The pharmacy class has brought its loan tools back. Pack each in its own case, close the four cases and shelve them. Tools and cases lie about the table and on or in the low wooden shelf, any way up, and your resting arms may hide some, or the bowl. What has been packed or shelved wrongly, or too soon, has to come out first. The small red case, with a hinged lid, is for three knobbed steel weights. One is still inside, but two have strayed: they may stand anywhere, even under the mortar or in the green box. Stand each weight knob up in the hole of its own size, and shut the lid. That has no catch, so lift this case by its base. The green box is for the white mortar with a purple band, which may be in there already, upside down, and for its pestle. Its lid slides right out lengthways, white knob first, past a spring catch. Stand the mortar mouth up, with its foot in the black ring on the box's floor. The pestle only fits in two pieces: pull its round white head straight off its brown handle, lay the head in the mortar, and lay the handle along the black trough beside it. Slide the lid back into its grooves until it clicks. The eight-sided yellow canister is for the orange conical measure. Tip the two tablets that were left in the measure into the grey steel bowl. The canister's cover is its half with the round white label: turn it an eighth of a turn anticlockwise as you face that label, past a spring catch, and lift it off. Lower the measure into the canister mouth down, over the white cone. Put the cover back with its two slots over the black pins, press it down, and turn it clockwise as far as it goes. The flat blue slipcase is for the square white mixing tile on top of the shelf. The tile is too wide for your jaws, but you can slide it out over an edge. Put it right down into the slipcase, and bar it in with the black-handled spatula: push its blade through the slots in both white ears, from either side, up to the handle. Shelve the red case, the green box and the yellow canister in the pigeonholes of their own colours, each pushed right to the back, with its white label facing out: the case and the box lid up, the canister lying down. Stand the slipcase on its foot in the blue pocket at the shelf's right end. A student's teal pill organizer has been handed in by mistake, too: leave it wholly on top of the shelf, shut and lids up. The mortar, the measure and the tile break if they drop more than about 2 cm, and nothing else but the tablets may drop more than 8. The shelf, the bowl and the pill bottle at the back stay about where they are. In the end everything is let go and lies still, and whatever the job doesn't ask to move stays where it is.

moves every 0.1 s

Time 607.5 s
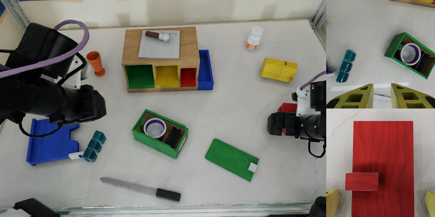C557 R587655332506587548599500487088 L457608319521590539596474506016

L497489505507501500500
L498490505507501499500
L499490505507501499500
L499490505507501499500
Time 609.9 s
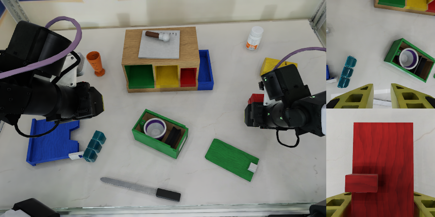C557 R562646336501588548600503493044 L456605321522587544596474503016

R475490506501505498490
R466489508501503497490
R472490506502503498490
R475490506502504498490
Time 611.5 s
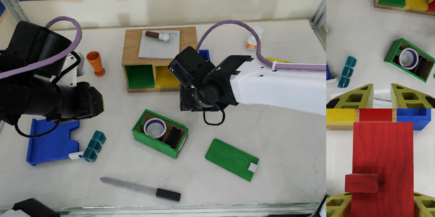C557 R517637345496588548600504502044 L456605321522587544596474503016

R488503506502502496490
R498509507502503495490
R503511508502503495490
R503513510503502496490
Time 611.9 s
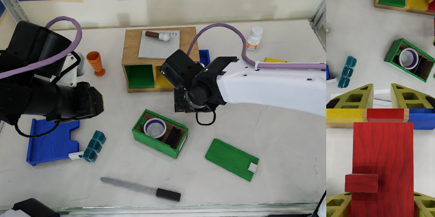C557 R514641346497589546600502502044 L456605321522587544596474503016

R502507510503502497490
R501503513505502499490
R501501515505502499490
R501502517505502499490
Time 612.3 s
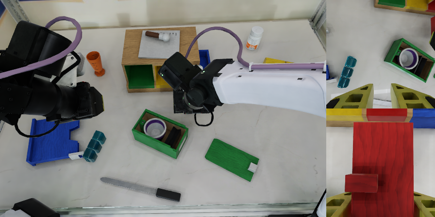C557 R513643347498589546600501502044 L456605321522587544596474503016

R503502515504502498490
R502501516504502498490
R501498517504502499490
R500498518505501499490
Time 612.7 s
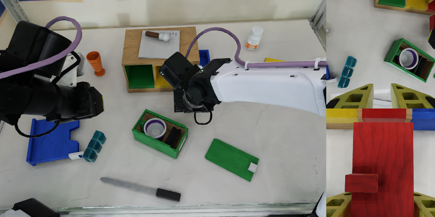C557 R514645349499589546600501501044 L456605321522587544596474503016

R501498516504501499490
R501498512504501499490
R500497510504501499490
R500496509504501499490
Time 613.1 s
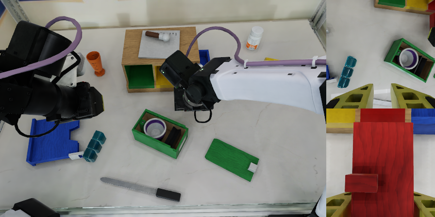C557 R514645350499589546600500501044 L456605321522587544596474503016

R500496509504501499490
R500496509504501499490
R500496509504501499490
R501498507503501499490
R502499504
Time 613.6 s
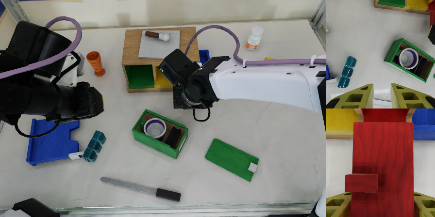C557 R514644352499588548600500501044 L456605321522587544596474503016

R502499502
hold
hold
hold
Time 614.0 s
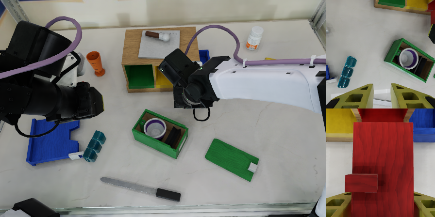C557 R514644352500587549600500500044 L456605321522587544596474503016

hold
R500500503
R500500506499500499490
R500501508498500498490
R501501505
R503503501497500498490
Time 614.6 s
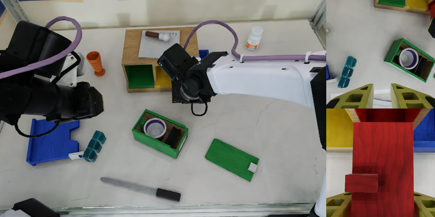C557 R513643356500586550600501500044 L456605321522587544596474504016

R505505500497500497490
R505506500497500497490
R504507502496499497490
R505506502496500498490
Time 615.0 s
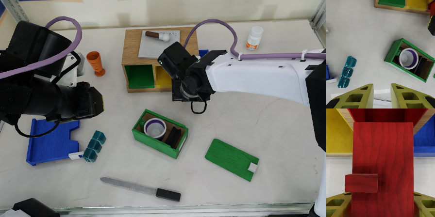C557 R513644358500586550600500499044 L456605321522587544596474504016

R504506502497500498490
R504505498496499498490
R502505495496499498490
R502504494497499499490
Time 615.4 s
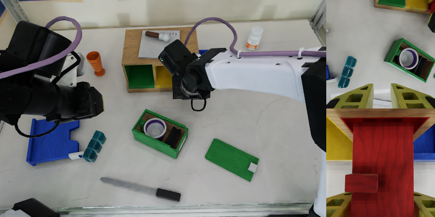C557 R514644360501586551600500499044 L456605321522587544596474504016

R502504493496499499490
R503504493496499499490
R502504493496499499490
R502504493496499499490
R501504494497499499490
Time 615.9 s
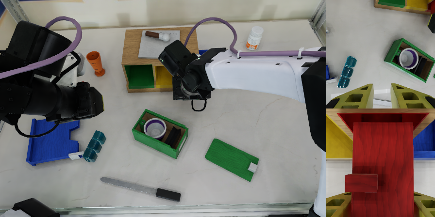C557 R514644359501587550600499499044 L456605321522587544596474504016

R500503495
R500502497
R500501498
hold
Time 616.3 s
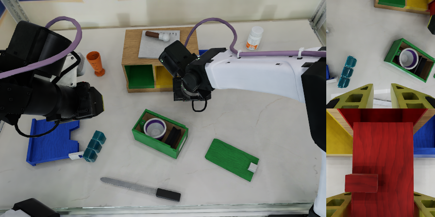C557 R514645359501588548600498500044 L456605321522587544596474504016

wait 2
R500500502
R500501505
R500501507
R500500510
